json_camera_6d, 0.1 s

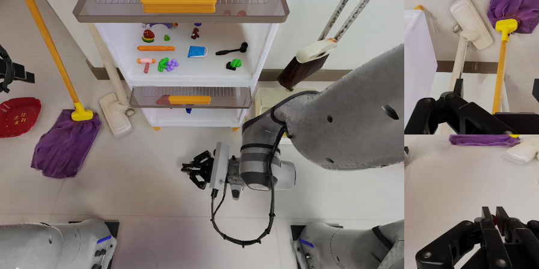R -58 120 648, -89 2 45, 19 -89 42, 15. L -432 -126 417, 2 -4 100, -100 1 2, 89. Camera 711, -1 -43 -90
{"right": {"position": [-0.058, 0.120, 0.648], "rotation": [-0.414, -0.455, -0.788, 0.188, -0.890, 0.416], "gripper": 0.015}, "left": {"position": [-0.432, -0.126, 0.417], "rotation": [0.014, 0.999, 0.044, -1.000, 0.013, 0.025], "gripper": 0.089}}

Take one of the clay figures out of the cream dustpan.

{"right": {"position": [-0.113, 0.128, 0.665], "rotation": [-0.431, -0.457, -0.778, 0.181, -0.888, 0.422], "gripper": 0.000}, "left": {"position": [-0.432, -0.126, 0.417], "rotation": [0.014, 0.999, 0.044, -1.000, 0.013, 0.025], "gripper": 0.089}}
